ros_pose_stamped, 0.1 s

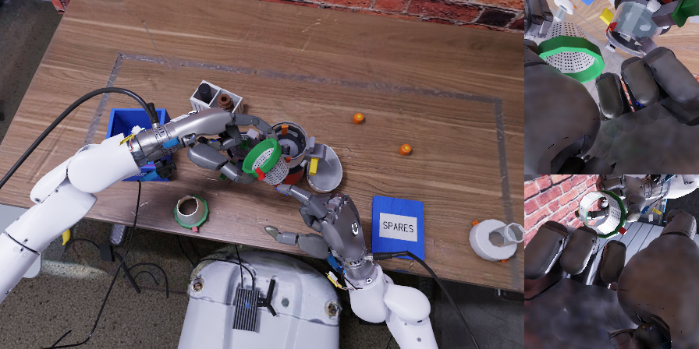R 359 1 206, 22 98 -3, -72 14 -68, 69, tips -60 -124 233, -59 -204 235, -20 -138 138, 3 -141 131, 16 -149 122. L 438 50 216, -30 -80 -52, 95 -30 -10, 77, tips -80 129 214, -82 220 214, -36 150 119, -14 155 117, 2 161 108. Camera 187 0 810, 36 6 -93, 17 -99 0
right_pose: {position: {x: 0.3587, y: 0.0009, z: 0.2063}, orientation: {x: -0.624, y: 0.356, z: 0.206, w: 0.664}}
right_gripper: {position: 0.0689}
right_thumb: {thumb_x: -0.0596, thumb_y: -0.1245, thumb_z: 0.2334}
right_index: {index_x: -0.0589, index_y: -0.2045, index_z: 0.2345}
right_middle: {middle_x: -0.0203, middle_y: -0.1379, middle_z: 0.1378}
right_ring: {ring_x: 0.0029, ring_y: -0.1411, ring_z: 0.1311}
right_little: {little_x: 0.0163, little_y: -0.1489, little_z: 0.1222}
left_pose: {position: {x: 0.4382, y: 0.0502, z: 0.2156}, orientation: {x: 0.687, y: 0.537, z: -0.419, w: 0.253}}
left_gripper: {position: 0.0766}
left_thumb: {thumb_x: -0.0799, thumb_y: 0.1290, thumb_z: 0.2143}
left_index: {index_x: -0.0823, index_y: 0.2196, index_z: 0.2138}
left_middle: {middle_x: -0.0364, middle_y: 0.1500, middle_z: 0.1187}
left_ring: {ring_x: -0.0143, ring_y: 0.1554, ring_z: 0.1169}
left_little: {little_x: 0.0021, little_y: 0.1606, little_z: 0.1084}

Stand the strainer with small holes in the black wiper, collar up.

right_pose: {position: {x: 0.3587, y: 0.0004, z: 0.2062}, orientation: {x: -0.625, y: 0.357, z: 0.205, w: 0.664}}
right_gripper: {position: 0.0728}
right_ring: {ring_x: 0.0030, ring_y: -0.1410, ring_z: 0.1312}
left_pose: {position: {x: 0.4608, y: 0.0429, z: 0.2254}, orientation: {x: 0.734, y: 0.539, z: -0.352, w: 0.216}}
left_gripper: {position: 0.0328}
